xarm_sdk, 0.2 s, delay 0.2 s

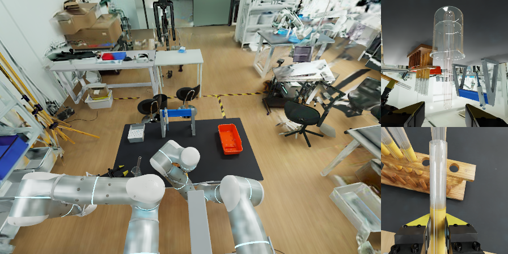R 529 25 150, 35 10 -93, 19 -98 -3, 18. L 553 445 160, 57 -81 -14, 82 57 0, 44. Camera -112 23 1243, 69 -5 -72, -8 -100 -1
right.set_servo_cartesian([528.6, 25.3, 150.0, -178.2, -21.2, 10.4])
right.set_gripper_position(180)
left.set_servo_cartesian([552.8, 445.5, 159.8, 179.4, 82.0, 124.3])
left.set_gripper_position(444)

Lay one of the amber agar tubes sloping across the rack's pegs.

right.set_servo_cartesian([518.4, 23.0, 100.1, -180.0, -2.7, 6.4])
right.set_gripper_position(0)
left.set_servo_cartesian([552.7, 445.5, 159.7, 179.4, 82.0, 124.3])
left.set_gripper_position(454)
